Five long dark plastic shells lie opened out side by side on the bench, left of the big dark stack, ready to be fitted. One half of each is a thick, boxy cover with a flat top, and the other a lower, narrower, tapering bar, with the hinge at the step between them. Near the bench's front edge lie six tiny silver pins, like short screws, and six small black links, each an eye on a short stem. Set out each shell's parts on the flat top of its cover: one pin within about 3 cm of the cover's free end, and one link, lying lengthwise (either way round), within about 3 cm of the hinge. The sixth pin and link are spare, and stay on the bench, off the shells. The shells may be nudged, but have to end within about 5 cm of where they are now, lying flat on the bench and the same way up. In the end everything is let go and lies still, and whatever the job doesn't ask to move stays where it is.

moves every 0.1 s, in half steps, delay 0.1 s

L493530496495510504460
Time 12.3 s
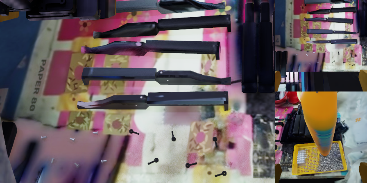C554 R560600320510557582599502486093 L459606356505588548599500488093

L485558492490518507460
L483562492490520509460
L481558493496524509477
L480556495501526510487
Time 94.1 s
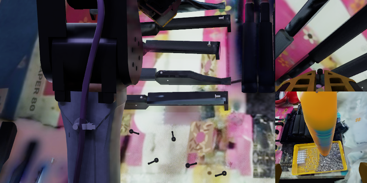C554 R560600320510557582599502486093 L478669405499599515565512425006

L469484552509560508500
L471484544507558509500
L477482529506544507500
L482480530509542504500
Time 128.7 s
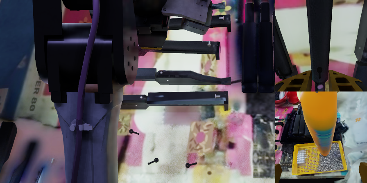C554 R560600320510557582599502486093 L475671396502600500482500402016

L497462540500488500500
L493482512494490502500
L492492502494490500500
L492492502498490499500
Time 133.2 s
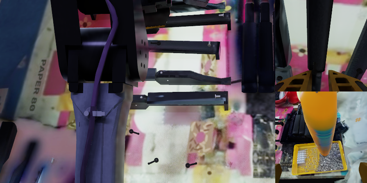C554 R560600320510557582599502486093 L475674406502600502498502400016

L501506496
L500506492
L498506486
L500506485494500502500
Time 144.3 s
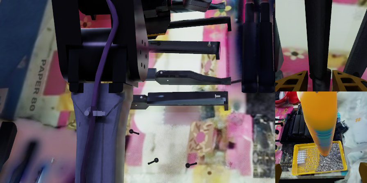C554 R560600320510557582599502486093 L475675404503600498498498400025

L503478518516514499500
L503480524520516498500
L504480536525516499500
L506482542527516499500
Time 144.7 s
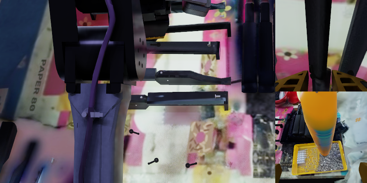C554 R560600320510557582599502486093 L475675402502600497495497400024

L506482544527516499500
L507484546529516498500
L505486548530516498500
L506488550530516498500
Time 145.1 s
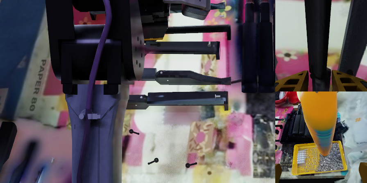C554 R560600320510557582599502486093 L474675402503600500489500401024

L507490554530516498500
L507490554530516496500
L508492556530514496500
L508494556530512496500
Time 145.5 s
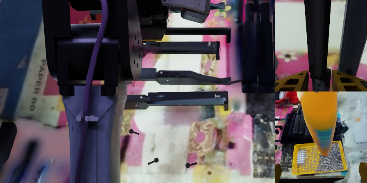C554 R560600320510557582599502486093 L474675402503600502484502401024

L508494556528508496500
L508494556528508496500
L508492556526506497500
L508494556526506497500
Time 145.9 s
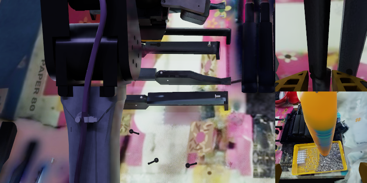C554 R560600320510557582599502486093 L474675402503600502483503402024

L508494556526506497500
L508494556526506497500
L508494556526506497500
L508494556526504497500
L508492556526504497500
L508492556526504497500
L508492556526504497500
L508494556526504497500
L508494556526504497500
L507494554526504497500
L507494554524504497500
L507494554524504497500
L507494554524504497500
L507492554526504497500
L507492554526504497500
L507494554524504497500
L507494554524504497500
L507492554524504497500
L507492554526504497500
L500500500500500500500
hold
L501500504
L501500504
L501500504502500499506
L501500504
L501500504
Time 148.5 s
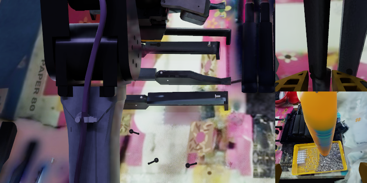C554 R560600320510557582599502486093 L474676402503600502482503402024

L501500504
L501500504
L501500504
L501500504
L501500504
L501500504
L501500504
L501500504
L501500504
L501500504
L501500504
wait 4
L500500508504500499500
L501500512
L502500516508500500500
L501500518510500499500
L502500522510500499500
L503500526512500499500
L504500530514500498500
L503500532514500498500
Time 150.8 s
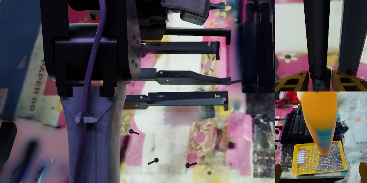C554 R560600320510557582599502486093 L474676402503600502482503402024

L504500530514500498500
L504500530514500498500
L504500530514500498500
L504500530514500498500
L504500530514500498500
L504500530514500498500
L504500530514500498500
L504500530514500498500
L504500528514500498500
L504500528514500498500
L504500530514500498500
L504500530514500498500
L504500528514500498500
L504500530514500498500
L504500530514500498500
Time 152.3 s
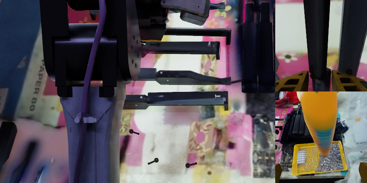C554 R560600320510557582599502486093 L474676402503600503482503402024

L504496530514500498500
L504494530514500498500
L504492530516500498500
L502488530516500498500
L503488532516500498500
L505486532516500498500
L505486532516500498500
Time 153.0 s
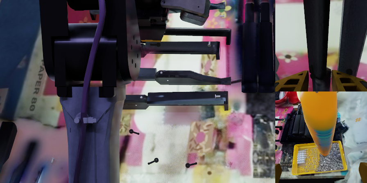C554 R560600320510557582599502486093 L474676402503600503482504402024

L505486532516500498500
L505486532516500498500
L503486532516500498500
L503486532516500498500
L505486532516500498500
L505486532516500498500
L505486532516500498500
L505486532516500498500
L505486532516500498500
L505486532516500498500
L505486532516500498500
L505486532516500498500
L505486532516500498500
L505486532516500498500
L503480524512500499500
L502472516506500498500
L503466518508500498500
L502460522510500499500
L502460522512500499500
L503456526514500498500
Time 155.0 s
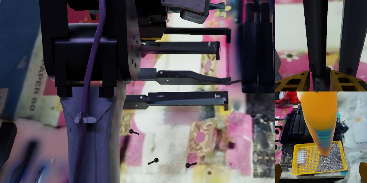C554 R560600320510557582599502486093 L474675402504600503482504402021

L504458528518500497500
L505456532522500496500
L505458534526500495500
L504456536530500496500
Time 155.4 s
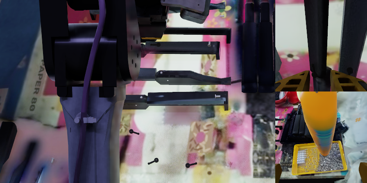C554 R560600320510557582599502486093 L474675402504600504482504402021

L505456540534500495500
L507454546536500494500
L507454548538500493500
L507454548538500493500
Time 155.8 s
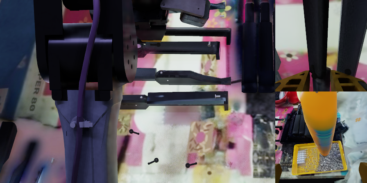C554 R560600320510557582599502486093 L474675402505600509482509402021

L508456550538500493500
L507456552540500493500
L508460556540500493500
L508462558540500493500
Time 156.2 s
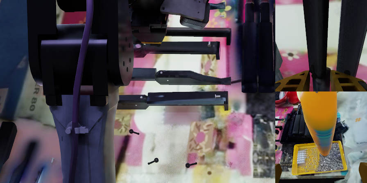C554 R560600320510557582599502486093 L474675402505599514482515403021

L508464558538500493500
L507466554536500494500
L505466548529500494500
L504468543526500495500
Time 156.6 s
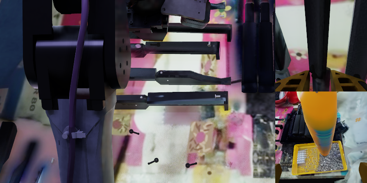C554 R560600320510557582599502486093 L475676405507597523482524405021

L505468538522500496500
L502468535520500496500
L501466531518500497500
L501468531518500497500
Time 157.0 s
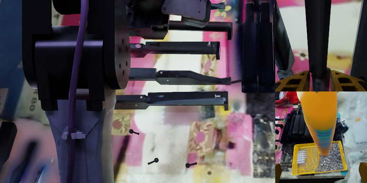C554 R560600320510557582599502486093 L476676406508596525482526405021

L502468529516500498500
L500468523514498498500
L499470517510498499500
L499472513508500500500
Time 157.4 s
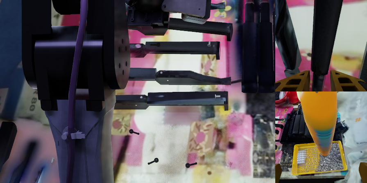C554 R560600320510557582599502486093 L476675409509595529483530406021

L500474508506500500500
L500476506506500500500
L500478506
L499486504
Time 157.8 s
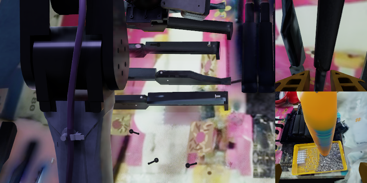C554 R560600320510557582599502486093 L476672409509594532483533407021

hold
hold
hold
L507486502498484494506
L515468502497470488500
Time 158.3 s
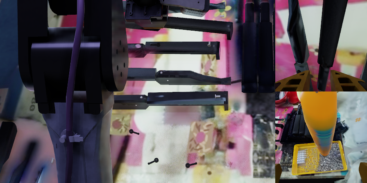C554 R560600320510557582599502486093 L476672410509594532483534407020

L533462505496456485500
L551466502493450481500
L561484495488446480500
L570506489484444482500
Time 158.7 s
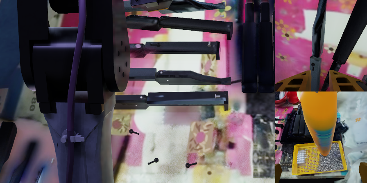C554 R560600320510557582599502486093 L481662414511592538507538408018

L565528486481442483500
L554546487479440483500
L547564489477440484500
L540572488475440484500
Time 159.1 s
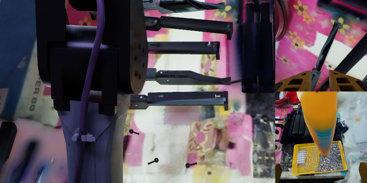C554 R560600320510557582599502486093 L492659414513591540534534412018

L538570489477440486500
L539566491479440485500
L535564492481440485500
L533564493481442485500
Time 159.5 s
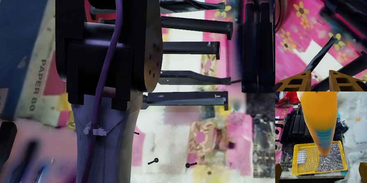C554 R560600320510557582599502486093 L499662415512591539559525423018

L520562490483456492500
L518564491483456492500
L516564489483456492500
L516562491484464494500
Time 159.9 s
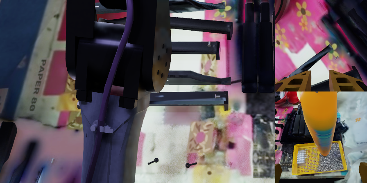C554 R560600320510557582599502486093 L503663415512591539575517437018

L516562491484462494500
L514564492485458492500
L511560488486464494500
L511562488485460492500
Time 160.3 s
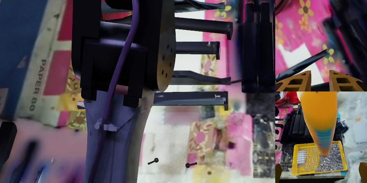C554 R560600320510557582599502486093 L505664416512592538586510450018

L510566491485454492500
L510568491484450488500
L510568491484446488500
L508564491485460492500
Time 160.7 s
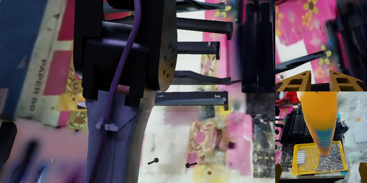C554 R560600320510557582599502486093 L506665416511592538595501470018

L508560491489474497500
L508558491490486503500
L508558491491492505500
L508558491491496505500
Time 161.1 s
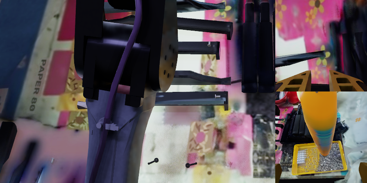C554 R560600320510557582599502486093 L506666416511592538598497479018

L507558494491496507500
L504552493491498507500
L501536496493498506500
L498512499
